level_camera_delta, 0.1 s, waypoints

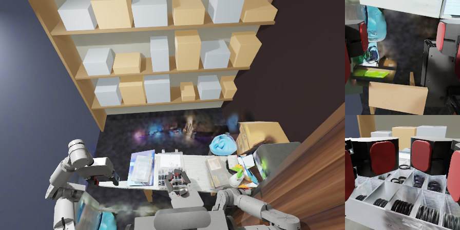R -22 1201 496, -41 4 91, 91 1 41, 2. L -434 1122 394, 0 100 -1, 100 0 3, 106. Camera 1266, -1 76 65, 100 2 0

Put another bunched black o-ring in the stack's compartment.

R499503501500500500499 L500500500500500500500
